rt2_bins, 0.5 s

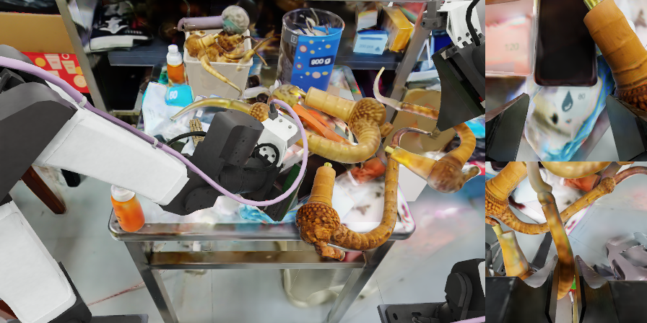R 229 -273 230, 38 26 -89, 56 -83 -1, 17. L 245 -36 50, 49 -70 -52, -80 -60 7, 86. Camera -148 60 556, 67 -5 -74, -5 -100 3

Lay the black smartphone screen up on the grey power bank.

0 128 128 128 128 128 128 254 133 121 124 129 127 126 1
